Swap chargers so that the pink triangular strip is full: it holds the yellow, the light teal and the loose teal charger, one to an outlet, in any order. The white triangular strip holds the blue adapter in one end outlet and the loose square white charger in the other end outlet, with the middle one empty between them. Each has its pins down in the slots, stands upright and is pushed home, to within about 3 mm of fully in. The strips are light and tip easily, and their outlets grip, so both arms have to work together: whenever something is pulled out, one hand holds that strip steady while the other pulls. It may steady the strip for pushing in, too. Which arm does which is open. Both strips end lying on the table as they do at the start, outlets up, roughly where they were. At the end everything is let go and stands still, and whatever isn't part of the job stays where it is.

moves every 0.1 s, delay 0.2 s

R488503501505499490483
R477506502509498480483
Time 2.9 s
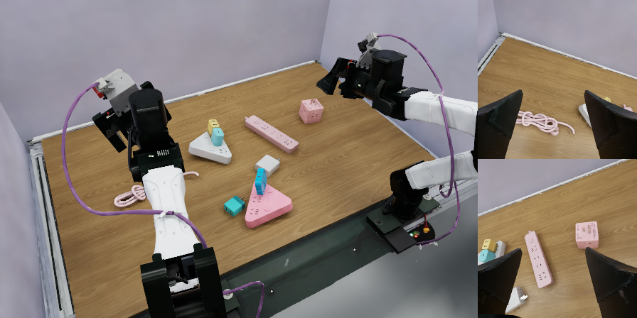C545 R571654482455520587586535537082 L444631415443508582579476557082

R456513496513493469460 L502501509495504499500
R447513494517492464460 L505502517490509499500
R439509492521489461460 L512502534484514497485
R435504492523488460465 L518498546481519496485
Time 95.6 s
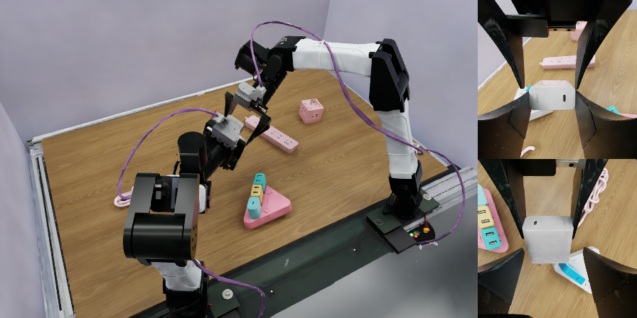C545 R503665433444559442418469548076 L503661429552498585581533451052

R530478509505504492500 L499496500
R538472511509508488500 L500496500
R551467510517515484500 L500497500
R561461509524521482500 L500498499
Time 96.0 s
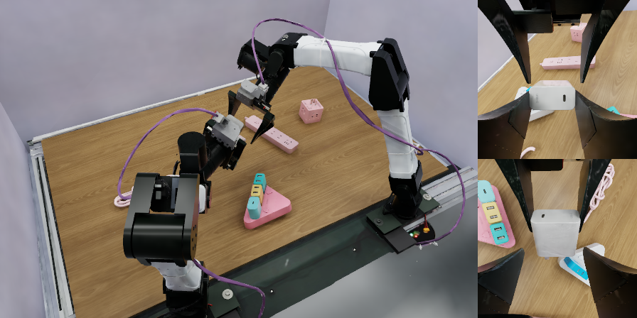C545 R507664434447562442417474549076 L503661429552497585581533451052

R562458509527524485500 L495508517490494496490
R560466506525525486500 L490518535479488493490
R543483505517519490500 L484524557469480490490
R527496507510514492500 L480535569461474489490
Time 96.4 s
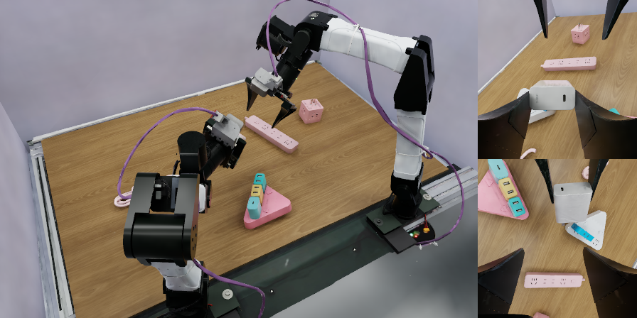C545 R521651436447577465422471555076 L503659431551496586582532452052

R514504508505510494500 L477546569456469490490
R508505506503507496500 L475552566453465491490
R506504503502505497500 L473556555452462494490
R505503502502504498500 L472557544453460497490
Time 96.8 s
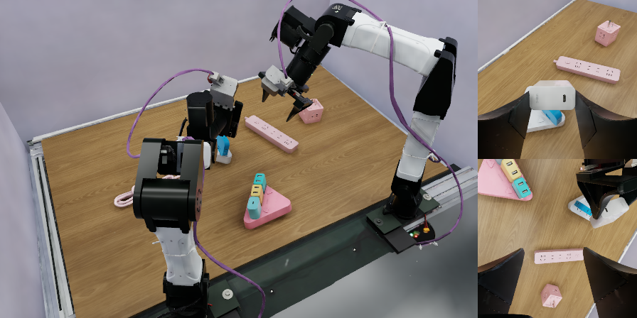C545 R528647436448583478426469560076 L499659455532515594593513466052

R505502502502504498500 L471558527455459502490
R505502501501504498500 L470556514457458505490
R504501501501503499500 L470553501461460509490
R502498500 L471548492465461512490
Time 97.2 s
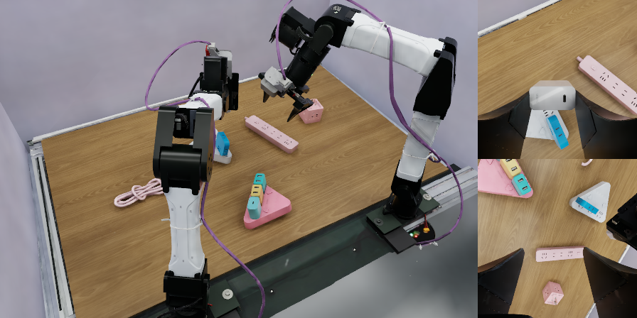C545 R529649437450584480426471561076 L493665477501545589600502497052

R501496500 L473545484472468513490
R499495500 L475543481477473513490
R498497501 L478541478483481510490
R498499501 L480536482489487508490
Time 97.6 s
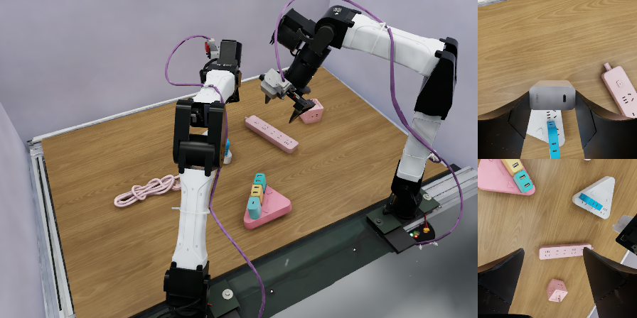C545 R530649437451585481427472562076 L488674485472563573596511528052

R498499501 L486528483491493506490
R498500501 L490522484492496504490
L492515488494497503490
L493513489495497503490
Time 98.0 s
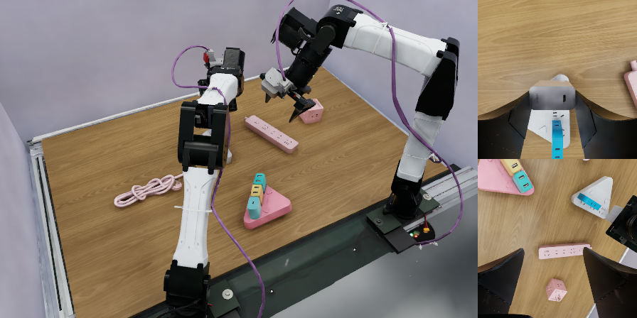C545 R530648437450585482427471562076 L485681482462567564592518535052

L493512489495497503490
L493510490495497503490
L493509491496497503490
L493508491496497503490
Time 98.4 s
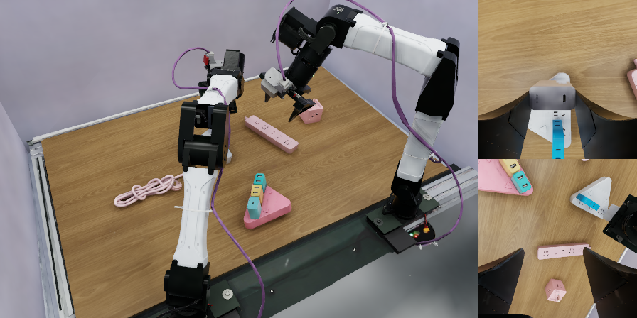C545 R530648437450585482428470562076 L485683482462567563592519535052

L494508491496497503490
L495507492496498502490
L496505494497499501490
L498505495497499501490
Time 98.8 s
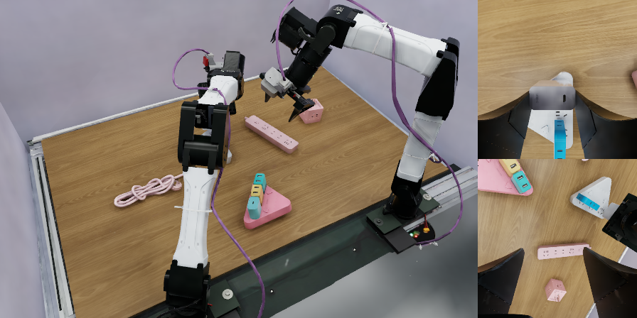C545 R530648437450585482428470562076 L484684481460567562591521537052

L500504496
L501501498
hold
hold
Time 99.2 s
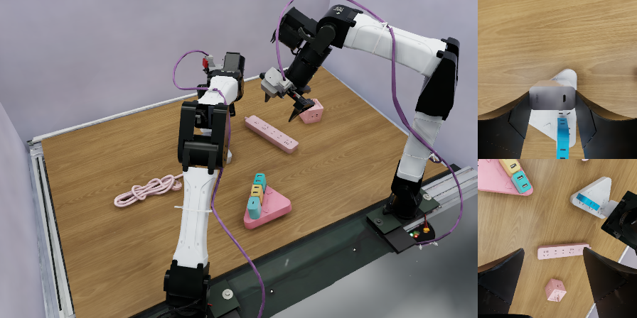C545 R530648437450585482428470562076 L483685479458568560590523537052

L500500502
L500499502
L500499502
L501500502
L501499502
L501499502
L500499502
L500499502
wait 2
